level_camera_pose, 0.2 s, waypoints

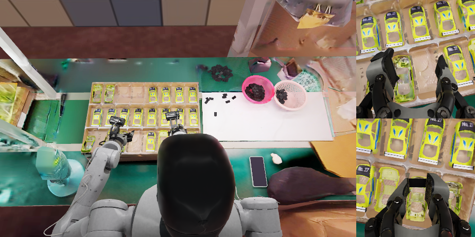R 0 1126 411, -10 79 60, 98 -1 18, 27. L -261 1096 389, 14 67 73, 98 0 -19, 65. Camera 1281, 1 92 39, 100 -1 0
R500781353490579560598499518027 L435774347514567573598500481065

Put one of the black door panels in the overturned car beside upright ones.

R488784346483583554596500529000 L435774347514567573598500481064
